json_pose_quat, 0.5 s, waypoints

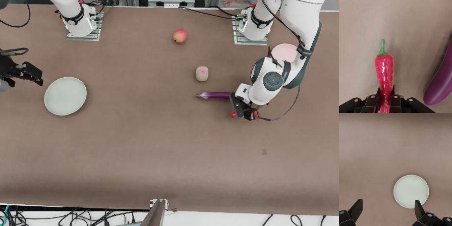R 587 -430 442, 0 3 -100, 6 -100 -3, 89. L 532 399 43, 0 0 -100, -97 -25 0, 17. Camera 875 33 1034, -32 -1 -95, -2 100 0
{"right": {"position": [0.587, -0.430, 0.442], "rotation": [0.016, -0.999, -0.028, -0.001], "gripper": 0.089}, "left": {"position": [0.532, 0.399, 0.043], "rotation": [0.001, -0.791, 0.612, 0.000], "gripper": 0.017}}

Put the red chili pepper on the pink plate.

{"left": {"position": [0.525, 0.401, 0.061], "rotation": [0.000, -0.793, 0.609, 0.004], "gripper": 0.000}}
